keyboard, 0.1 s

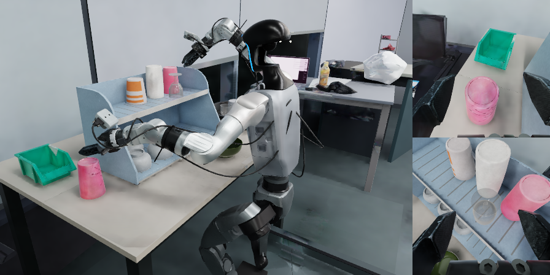R -88 184 1256, -76 65 -10, -13 0 99, 76. L -343 363 836, -92 31 25, 26 -2 97, 83. Camera 528, 0 37 93, 100 0 0

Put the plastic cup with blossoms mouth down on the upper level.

L> a1 f3
